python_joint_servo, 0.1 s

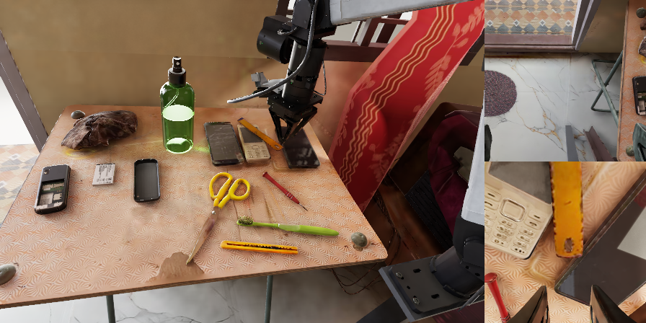R joints 28 117 91 -67 0 0, 330 -222 66, -4 -2 -100, 47 -88 0, 30. L joints 14 77 98 -84 6 11, 272 446 309, 46 0 -89, 2 -100 1, 98. Camera -84 33 402, 68 -27 -68, -24 -96 14
right.servo_j([0.497, 2.034, 1.592, -1.172, 0.003, 0.005])
right.gripper.move(0.030)
left.servo_j([0.237, 1.341, 1.705, -1.467, 0.111, 0.186])
left.gripper.move(0.098)

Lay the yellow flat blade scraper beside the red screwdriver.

right.servo_j([0.490, 2.042, 1.631, -1.175, -0.003, -0.004])
right.gripper.move(0.031)
